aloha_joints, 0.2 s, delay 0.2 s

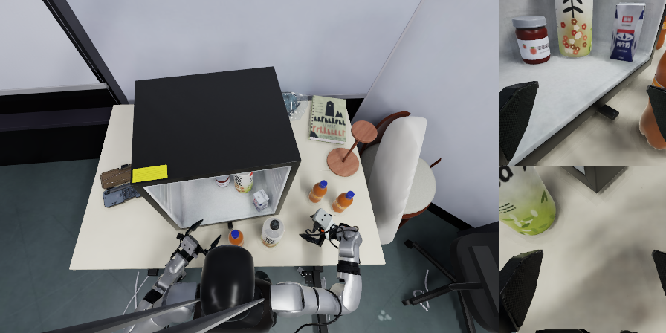R joints -3 -65 -17 3 28 25 77, 239 -257 82, 35 67 -65, 82 -56 -14, 84. L joints 23 49 -10 -34 -30 -13 -12, 222 102 101, 77 -64 -4, -64 -77 -4, 83. Camera 6 -40 1031, 45 0 -89, 0 -100 0
[0.400, 0.853, -0.168, -0.597, -0.530, -0.224, -0.212, 0.99, -0.057, -1.140, -0.297, 0.055, 0.482, 0.445, 1.346, 1.00]

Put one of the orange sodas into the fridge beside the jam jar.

[0.646, 0.637, -0.314, -0.478, -0.241, -0.597, -0.309, 1.00, -0.057, -1.140, -0.297, 0.055, 0.481, 0.445, 1.346, 1.00]
